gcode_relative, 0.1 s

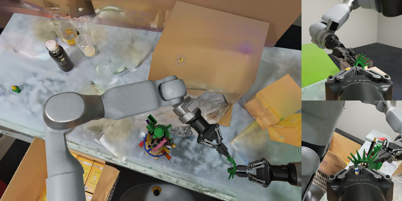R 193 -242 310, 11 93 -34, 94 1 34, 10. L 238 -231 340, -73 -64 -25, -65 76 -5, 3. Camera 151 36 1158, 34 -1 -94, -4 -100 0

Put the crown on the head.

T1 G91 G1 X0.0 Y0.0 Z0.0 A0.0 B0.0 C0.0 S24.0
T2 G91 G1 X0.0 Y0.0 Z0.0 A0.0 B0.0 C0.0 S0.0
